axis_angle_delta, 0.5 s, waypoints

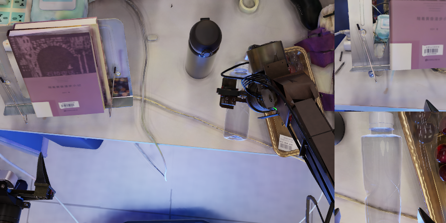R 353 -191 98, 18 11 -98, -13 -98 -13, 74. L 237 281 125, 97 -10 -24, -9 -100 4, 88. Camera 145 -16 1031, 19 0 -98, -2 -100 0

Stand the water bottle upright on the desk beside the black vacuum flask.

right position: 1.0 0.9 -5.5; rotation: 0.13 0.99 0.08 17.0; gripper: 7.3
